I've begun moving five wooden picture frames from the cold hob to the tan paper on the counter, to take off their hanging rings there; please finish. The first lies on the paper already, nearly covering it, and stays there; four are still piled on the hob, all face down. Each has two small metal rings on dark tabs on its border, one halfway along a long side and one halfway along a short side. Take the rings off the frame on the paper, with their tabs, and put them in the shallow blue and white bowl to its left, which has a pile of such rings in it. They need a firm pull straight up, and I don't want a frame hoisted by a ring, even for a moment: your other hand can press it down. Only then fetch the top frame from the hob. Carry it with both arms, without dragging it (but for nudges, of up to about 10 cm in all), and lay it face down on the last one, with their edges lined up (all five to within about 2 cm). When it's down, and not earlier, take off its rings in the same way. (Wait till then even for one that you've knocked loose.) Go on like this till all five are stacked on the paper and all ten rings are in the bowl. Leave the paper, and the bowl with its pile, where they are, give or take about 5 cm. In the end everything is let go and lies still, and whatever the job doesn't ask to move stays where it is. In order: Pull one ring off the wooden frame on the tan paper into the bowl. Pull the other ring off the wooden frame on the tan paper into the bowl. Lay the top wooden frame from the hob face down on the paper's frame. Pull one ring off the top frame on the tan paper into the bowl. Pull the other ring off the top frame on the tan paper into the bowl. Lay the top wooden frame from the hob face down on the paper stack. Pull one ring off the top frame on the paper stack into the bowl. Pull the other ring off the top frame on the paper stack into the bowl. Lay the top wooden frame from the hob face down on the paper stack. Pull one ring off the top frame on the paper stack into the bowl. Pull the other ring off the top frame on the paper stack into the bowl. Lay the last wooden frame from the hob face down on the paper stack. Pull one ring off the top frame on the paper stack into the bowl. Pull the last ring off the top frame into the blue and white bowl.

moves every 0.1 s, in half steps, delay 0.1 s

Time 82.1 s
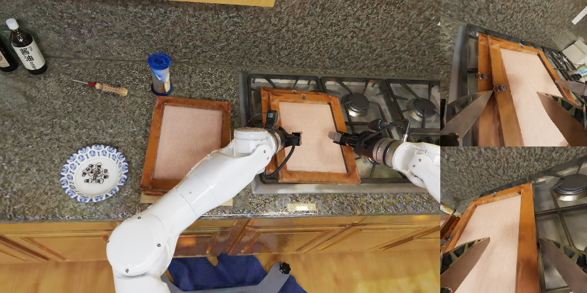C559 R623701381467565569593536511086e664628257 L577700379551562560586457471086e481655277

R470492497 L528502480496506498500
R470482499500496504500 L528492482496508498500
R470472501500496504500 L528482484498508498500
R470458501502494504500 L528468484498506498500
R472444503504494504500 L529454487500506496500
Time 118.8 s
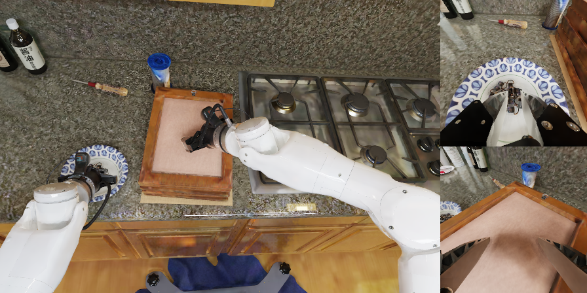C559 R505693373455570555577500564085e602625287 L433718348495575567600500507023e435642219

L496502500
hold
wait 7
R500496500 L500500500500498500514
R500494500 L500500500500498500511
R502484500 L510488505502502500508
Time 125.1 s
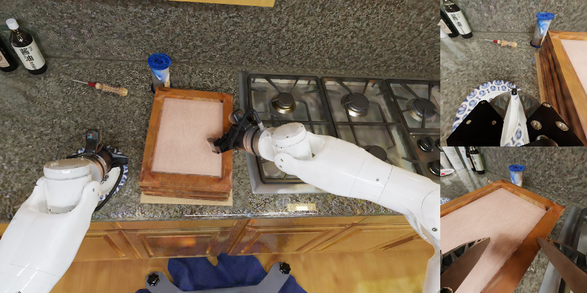C559 R523693374452567557576500565085e620623286 L440703351495573568600500506010e436640221

L451598443496498500491
L469570461
L482550472496498498491
L497520490
L496508496
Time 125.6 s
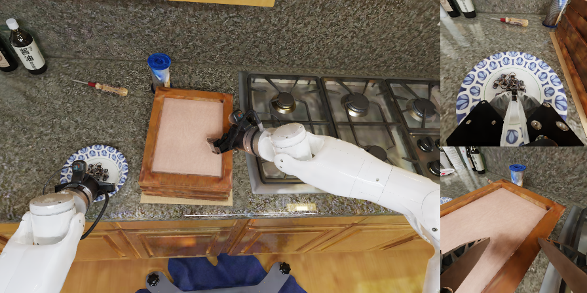C559 R522693374452567557576500565085e620623285 L433718343495574567600500508010e434646213

hold
hold
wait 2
R500488500 L500502498500500500526
R500476500 L500502498500500500526
R506446497 L500486498502500500519
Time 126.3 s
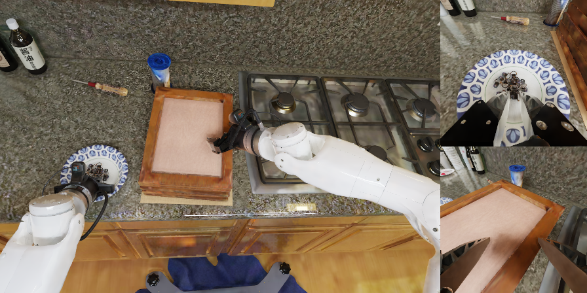C559 R522691373452567557576500565085e622621284 L432718342495574567600500508032e434646211

R513424493 L502470498504500500500
R539416471 L503428488510500501500
R567426448 L506398476514500501500
R573444446 L516396455518502502500
R565454450 L524408436518502502500
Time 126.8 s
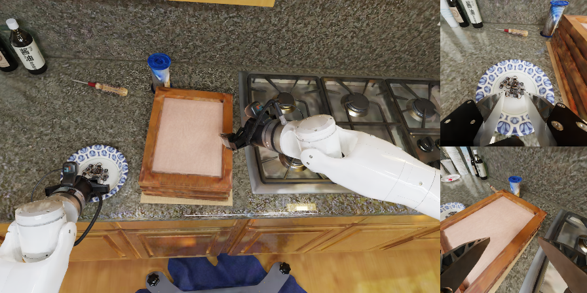C559 R536673364452567557576500565085e633614277 L433700334494568573600500508035e435651201

R545472464 L523440448512502501500
R530482479 L519458470508502501500e512508459
R513494489 L509480485e504494478
R504498496 L500490496
L502496500
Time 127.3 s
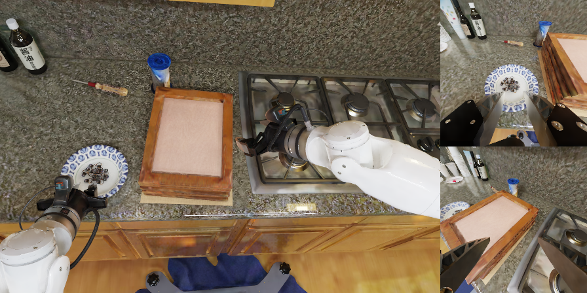C559 R541669360452566557576500565085e641612271 L435693328494565576600500508035e438656191

hold
hold
hold
hold
hold
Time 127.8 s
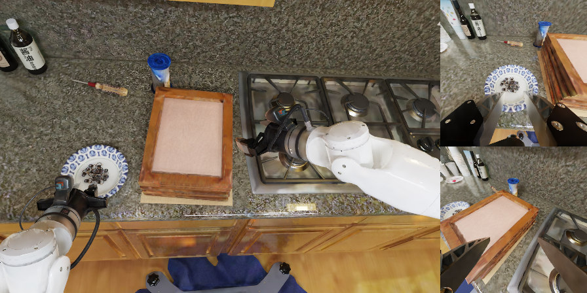C559 R541670360452567557576500565085e641612271 L436693328494565576600500508035e438656191

hold
hold
hold
hold
hold
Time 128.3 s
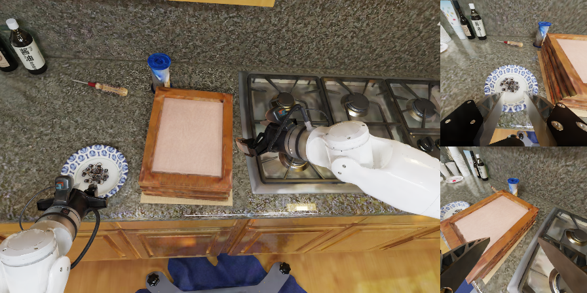C559 R541670360452567557576500565085e641612271 L436693328494565576600500508035e438656191

hold
hold
hold
hold
hold
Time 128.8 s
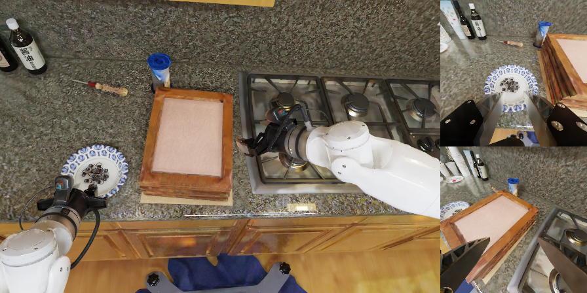C559 R541670360452567557576500565085e641612271 L436693328494565576600500508035e438656191

done
